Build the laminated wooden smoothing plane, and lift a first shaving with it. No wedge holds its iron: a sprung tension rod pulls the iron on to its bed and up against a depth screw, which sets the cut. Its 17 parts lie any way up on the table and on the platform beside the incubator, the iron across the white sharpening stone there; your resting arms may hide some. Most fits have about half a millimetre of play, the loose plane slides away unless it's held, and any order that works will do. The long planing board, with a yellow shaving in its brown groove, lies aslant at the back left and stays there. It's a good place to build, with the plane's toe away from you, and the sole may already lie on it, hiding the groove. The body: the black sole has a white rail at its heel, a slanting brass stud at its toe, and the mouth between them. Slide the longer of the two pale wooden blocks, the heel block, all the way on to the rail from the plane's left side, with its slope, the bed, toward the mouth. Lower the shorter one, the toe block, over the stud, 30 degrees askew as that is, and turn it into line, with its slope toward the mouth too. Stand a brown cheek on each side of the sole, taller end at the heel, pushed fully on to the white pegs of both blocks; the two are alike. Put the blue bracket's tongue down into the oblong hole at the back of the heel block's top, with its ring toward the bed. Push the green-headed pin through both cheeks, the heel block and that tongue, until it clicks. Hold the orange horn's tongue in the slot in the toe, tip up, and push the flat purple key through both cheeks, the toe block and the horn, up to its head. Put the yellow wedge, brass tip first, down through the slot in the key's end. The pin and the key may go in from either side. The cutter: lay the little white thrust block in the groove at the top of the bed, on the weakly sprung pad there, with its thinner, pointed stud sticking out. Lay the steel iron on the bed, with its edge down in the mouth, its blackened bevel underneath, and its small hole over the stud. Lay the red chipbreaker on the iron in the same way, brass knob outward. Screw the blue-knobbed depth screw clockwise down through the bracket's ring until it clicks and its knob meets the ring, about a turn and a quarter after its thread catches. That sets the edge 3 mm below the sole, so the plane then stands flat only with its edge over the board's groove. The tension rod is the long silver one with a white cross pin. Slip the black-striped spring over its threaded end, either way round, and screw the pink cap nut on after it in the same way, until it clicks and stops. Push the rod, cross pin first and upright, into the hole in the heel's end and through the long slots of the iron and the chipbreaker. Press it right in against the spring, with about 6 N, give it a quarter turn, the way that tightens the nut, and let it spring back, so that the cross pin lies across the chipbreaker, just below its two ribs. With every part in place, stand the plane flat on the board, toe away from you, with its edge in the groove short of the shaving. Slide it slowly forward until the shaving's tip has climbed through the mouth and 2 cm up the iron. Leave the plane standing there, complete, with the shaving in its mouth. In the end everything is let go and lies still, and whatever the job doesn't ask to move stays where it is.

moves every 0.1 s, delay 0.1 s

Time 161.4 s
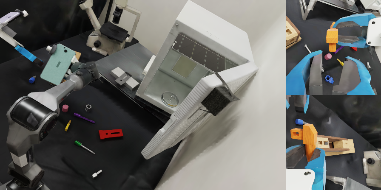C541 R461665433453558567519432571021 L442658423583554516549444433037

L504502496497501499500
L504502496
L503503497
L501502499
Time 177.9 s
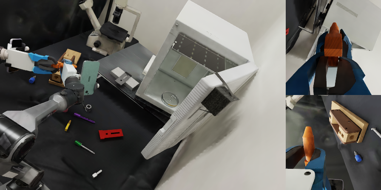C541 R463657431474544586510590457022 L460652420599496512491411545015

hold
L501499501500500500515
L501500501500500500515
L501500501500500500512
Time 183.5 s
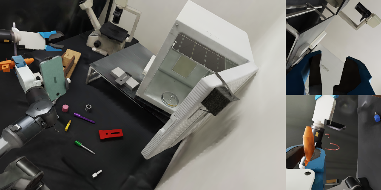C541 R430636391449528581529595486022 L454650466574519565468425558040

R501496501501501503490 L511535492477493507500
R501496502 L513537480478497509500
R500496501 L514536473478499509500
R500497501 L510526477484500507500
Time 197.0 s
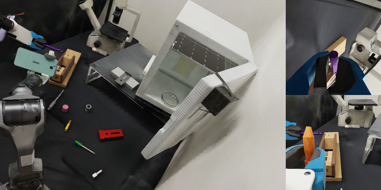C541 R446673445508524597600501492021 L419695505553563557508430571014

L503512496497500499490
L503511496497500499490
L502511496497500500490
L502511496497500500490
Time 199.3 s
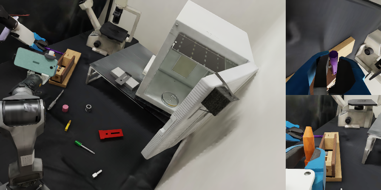C541 R446673445508524597600501492021 L421698503553571546508441580014

L497502498496500501490
L497502498
L497501498
L497501498
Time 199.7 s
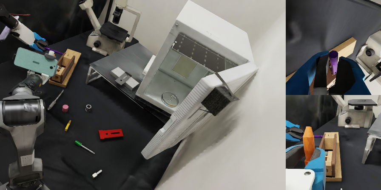C541 R446673445508524597600501492021 L421698503553572545508443582014

L497501498
L497501499
L497500500
L497499501
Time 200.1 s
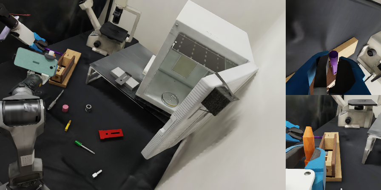C541 R446673445508524597600501492021 L421699502553573544509444582014

L498499501
hold
hold
hold
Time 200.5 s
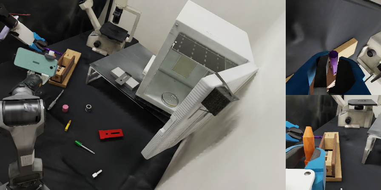C541 R446673445508524597600501492021 L420698503553573544509444582014

L501499500
L502499500
L503500500
L505500500
L507500499
L509500499
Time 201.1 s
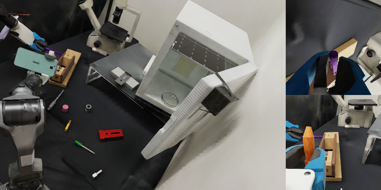C541 R446673445508524597600501492021 L420698503553573544508444583014

L510500499
L510500499
L509500500
L508499501
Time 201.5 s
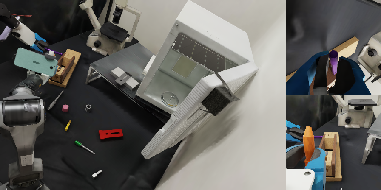C541 R446673445508524597600501492021 L422698502553573543509445583014

L508499501
L508499501
L506500501
L505500501
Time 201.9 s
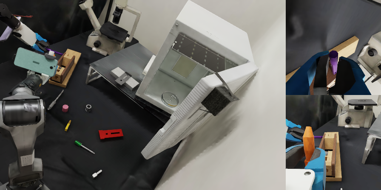C541 R446673445508524597600501492021 L423698502552573543508445583014

L504500501
L505500501
L504500501
L502500501
hold
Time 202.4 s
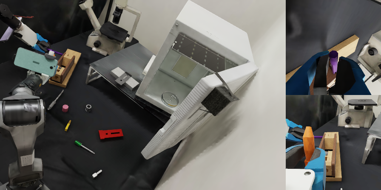C541 R446673445508524597600501492021 L424698502553573544509444583014

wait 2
R500500506
R501499512
R502498525
R505496536502500500490
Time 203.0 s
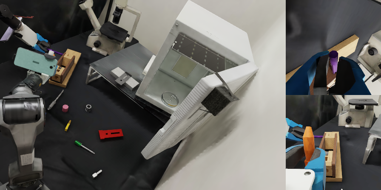C541 R445674448508524597600500492021 L424698502553573544509444583014

R507498543
R507499545502499500490
R505499534
R505499534
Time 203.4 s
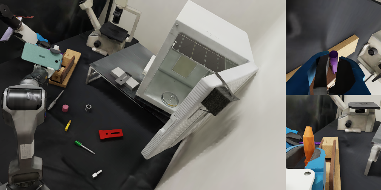C541 R447674461507522597600500492021 L424698502553573544509444582014

R506498537501499501490
R506498532
R508499533501500501490
R508498537501500500490
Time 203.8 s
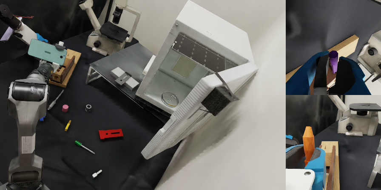C541 R449675472507521598600500493021 L424698502553573544509444582014

R507498531
R508498533501500500490
R508497537
R507497531501500500490
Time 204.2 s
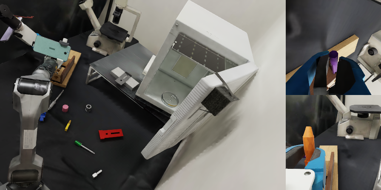C541 R450675484506519598600500493021 L424698502553573544509444582014

R509498533501500500490
R509498536502500500490
R508497530
R509499531
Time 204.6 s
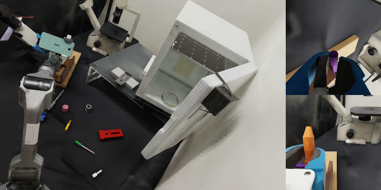C541 R452676495506518598600500494021 L424698502553573544509444582014

R509500535
R509501539
R510505538
R509507534
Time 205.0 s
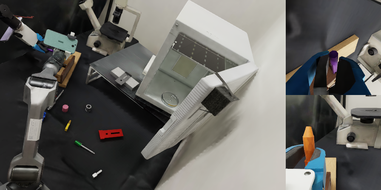C541 R453678507506517598600500494021 L424698502553573544509444582014

R508507531
R506503520
R504502514
R504503512
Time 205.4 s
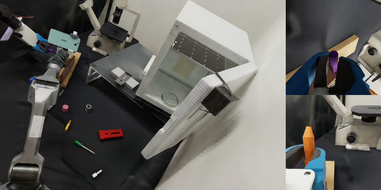C541 R454682515506518598600500494021 L424698502553573544509444582014

R503505510
R503508506
R503507503
R503503503
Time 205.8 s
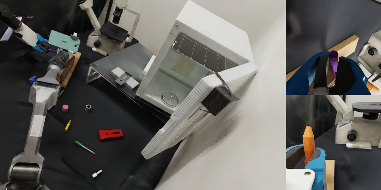C541 R454687517506519598600500494021 L424698502553573544509444582014

R504500502
R505499502
R506498502
R506499502
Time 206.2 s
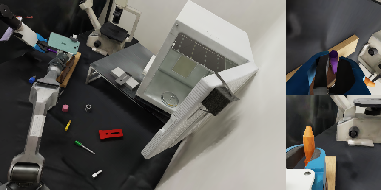C541 R453689517505519598600500495021 L424698502553573544509444582014

R506501502
R506499502
R506496501
R506493501
